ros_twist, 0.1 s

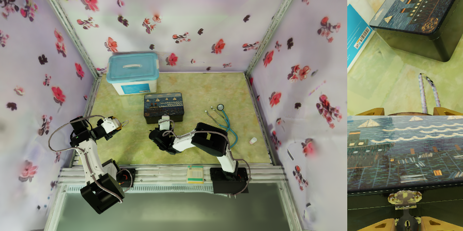R 300 47 80, 97 3 -26, 2 -100 -1, 14. L 232 285 185, 69 -56 -46, -72 -54 -43, 29. Camera -165 -3 950, 50 -1 -87, -1 -100 0

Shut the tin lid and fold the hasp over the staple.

right_twist: {linear: {x: 0.000, y: 0.000, z: -0.008}, angular: {x: 0.02, y: -0.02, z: 0.05}}
right_gripper: {position: 0.009}
left_twist: {linear: {x: 0.000, y: 0.000, z: 0.000}, angular: {x: 0.00, y: 0.00, z: 0.00}}
left_gripper: {position: 0.019}
